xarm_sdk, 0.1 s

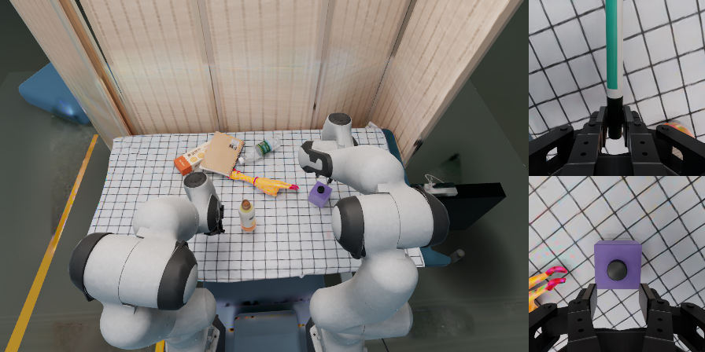R 526 -243 175, 0 0 -100, -59 -81 0, 40. L 348 170 105, -3 -8 -100, 94 -33 0, 15. Camera -163 -13 1219, 56 0 -83, -1 -100 -1
right.set_servo_cartesian([525.7, -243.4, 175.0, -179.8, -0.1, -35.8])
right.set_gripper_position(403)
left.set_servo_cartesian([348.3, 169.7, 105.2, -180.0, 4.9, 70.7])
left.set_gripper_position(146)

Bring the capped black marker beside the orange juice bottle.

right.set_servo_cartesian([525.7, -243.5, 175.0, -179.8, -0.2, -35.8])
right.set_gripper_position(404)
left.set_servo_cartesian([344.2, 155.2, 133.8, -180.2, 4.4, 69.1])
left.set_gripper_position(0)
